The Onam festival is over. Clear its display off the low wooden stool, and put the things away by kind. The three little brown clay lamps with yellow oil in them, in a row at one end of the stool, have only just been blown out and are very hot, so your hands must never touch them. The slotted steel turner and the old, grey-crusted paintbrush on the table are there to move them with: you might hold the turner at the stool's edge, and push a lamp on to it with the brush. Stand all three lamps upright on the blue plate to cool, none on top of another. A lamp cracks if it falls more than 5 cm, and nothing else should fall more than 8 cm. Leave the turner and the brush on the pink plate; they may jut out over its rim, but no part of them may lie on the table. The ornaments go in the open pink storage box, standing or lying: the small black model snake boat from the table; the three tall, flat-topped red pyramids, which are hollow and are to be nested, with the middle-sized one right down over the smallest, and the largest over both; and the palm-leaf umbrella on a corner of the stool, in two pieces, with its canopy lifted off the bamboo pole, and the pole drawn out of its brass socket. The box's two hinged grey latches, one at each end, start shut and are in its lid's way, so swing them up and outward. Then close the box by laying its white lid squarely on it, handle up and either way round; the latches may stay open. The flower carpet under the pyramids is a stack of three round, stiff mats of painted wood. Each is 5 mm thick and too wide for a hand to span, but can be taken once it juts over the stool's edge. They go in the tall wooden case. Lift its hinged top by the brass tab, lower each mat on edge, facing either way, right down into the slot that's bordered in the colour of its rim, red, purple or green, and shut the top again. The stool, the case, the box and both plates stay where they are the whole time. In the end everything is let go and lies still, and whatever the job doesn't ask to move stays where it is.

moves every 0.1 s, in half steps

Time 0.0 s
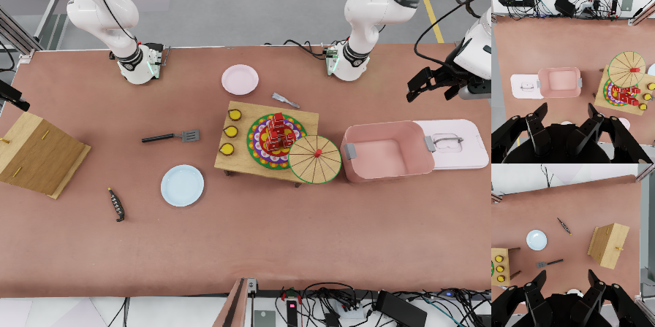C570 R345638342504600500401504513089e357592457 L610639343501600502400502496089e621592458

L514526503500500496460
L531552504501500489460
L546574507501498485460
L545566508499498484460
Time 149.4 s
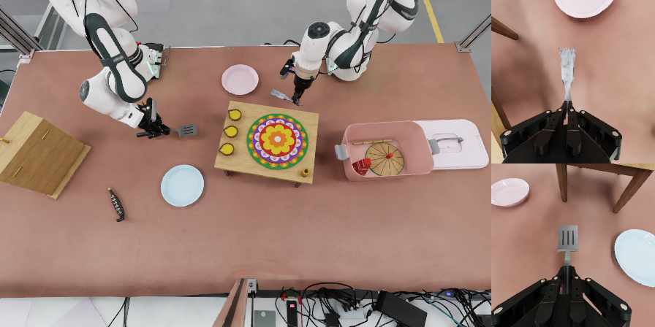C570 R406746381546588505510501400020e367595449 L550742412495600492549509587006e615592467

L514488498
L514488498
L512488497
L508490497
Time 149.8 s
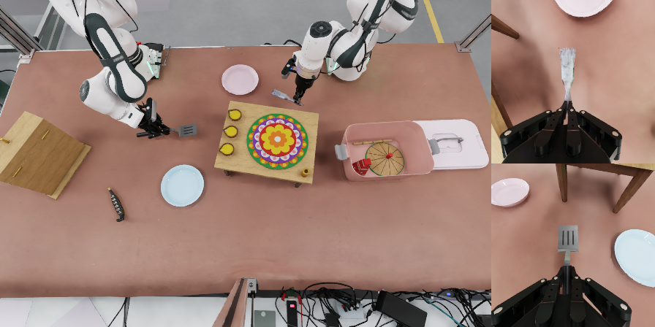C570 R406746381546588505510501400020e367595449 L551741412495600492549510587006e616592468

L504492500
hold
hold
hold
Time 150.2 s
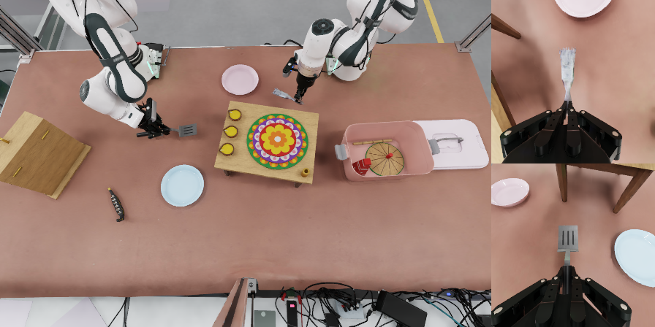C570 R406746381546588505510501400020e367595449 L552739412494599491549511587006e618591470

L498504499
L498504499
L498504499
L496504498
L496504498
L496504498
L496504498
L496504498
L496504498
L496504498
L496504498
L496504498
L497502496
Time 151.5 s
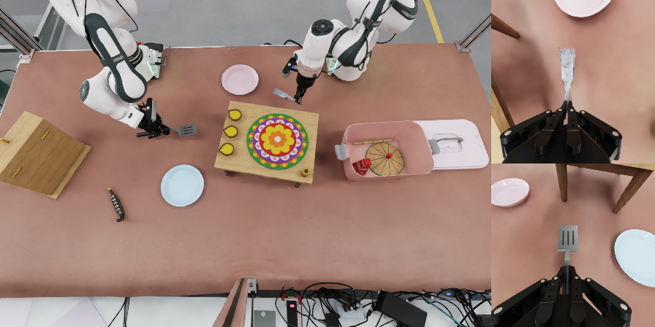C570 R406746381546588505510501400020e367595449 L552740412495599491549510587006e618591470

hold
hold
hold
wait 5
R521462517499508506490 L500454496
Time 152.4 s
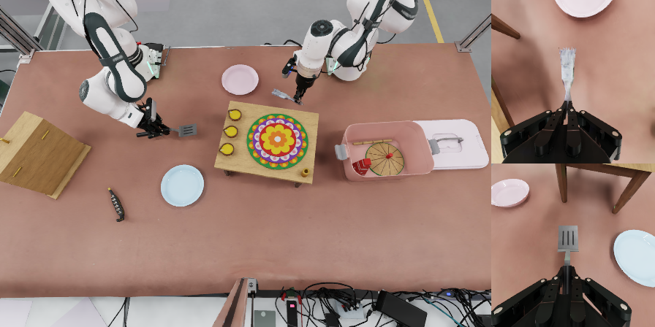C570 R406745381547588505510501400020e366594451 L551740411495599491549510587006e618592470

R541422529501516512490 L497410492499498497495
R564384542500524518490 L483372476499492493495
R578358549496528518490 L468346465495486491495
R583350554491530518490 L453346450492480489495
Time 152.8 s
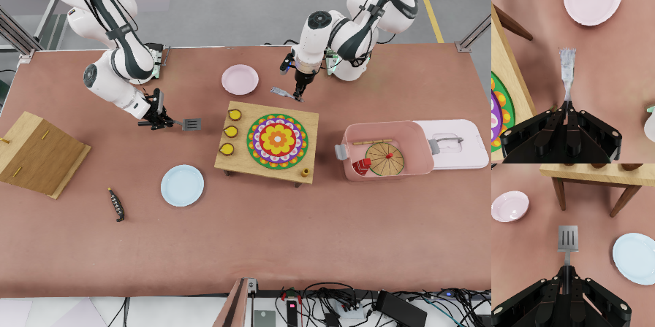C570 R415731385539592504499505400020e361592464 L548725406498600492545508589006e622592475

R576352555489532517490 L446362442492476485495
R566382543493528514490 L446402433493478483495
R556412532497524512490 L446436425491480482495
R553436519497520510490 L444464419494482481495
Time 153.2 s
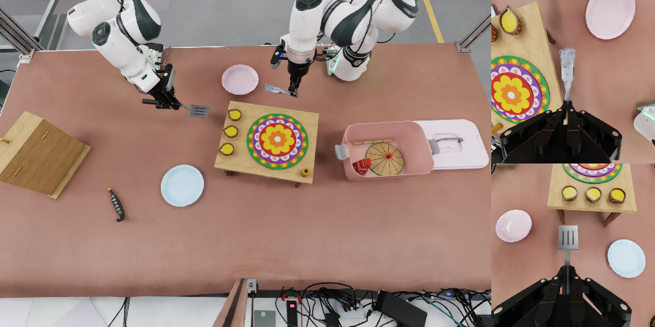C570 R425713393532595496486501401020e353593485 L540708398504599489536509593006e621592476

R538466505498512508490 L458490440496486485495
R557486492501506507490 L455496438496488485495
R578500482502504505490 L450492433496486485495
R601508476503502504490 L446482425493484483495
